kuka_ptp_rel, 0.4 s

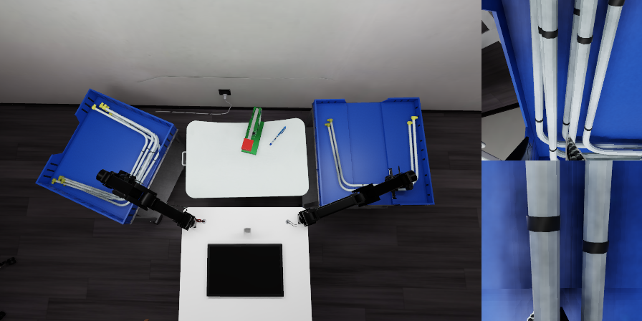R joints -69 166 145 -60 2 20, 177 -836 -16, -1 -16 -99, -100 1 1, 12. L joints 62 122 90 -54 25 -93, 259 633 106, 30 -13 -95, 45 90 2, 25. Camera 6 3 1712, 20 1 -98, -3 -100 -2

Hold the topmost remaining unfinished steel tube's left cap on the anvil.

R: PTP_REL {A1 -1.62, A2 -7.26, A3 -5.03, A4 -2.25, A5 -0.24, A6 -1.65}
R: GRIP(0.0)
L: PTP_REL {A1 -1.62, A2 -9.21, A3 -1.69, A4 -7.00, A5 -0.09, A6 -1.53}
L: GRIP(25.3)
